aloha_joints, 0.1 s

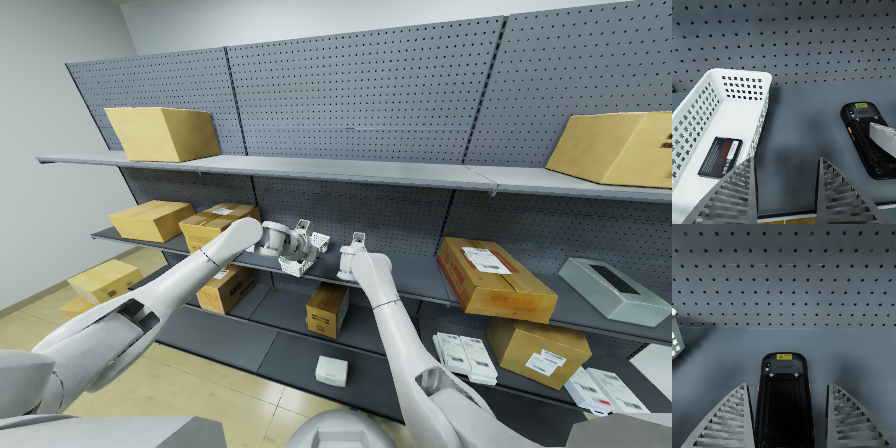R joints -57 14 -19 -101 21 -56 -52, 551 -81 80, 79 -19 -59, -23 -97 1, 73. L joints 37 41 33 -110 -81 59 39, 537 98 113, 69 -27 -67, -36 -93 0, 59. Base. Camera -106 26 592, 89 0 -46, 0 -100 0
[0.640, 0.713, 0.580, -1.922, -1.421, 1.030, 0.677, 0.49, -0.996, 0.250, -0.328, -1.767, 0.370, -0.977, -0.912, 0.61, 0.000, 0.000, 0.000]

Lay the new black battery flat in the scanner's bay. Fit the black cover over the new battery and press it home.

[0.639, 0.713, 0.580, -1.924, -1.425, 1.030, 0.682, 0.50, -1.000, 0.252, -0.329, -1.778, 0.371, -0.985, -0.916, 0.63, 0.000, 0.000, 0.000]
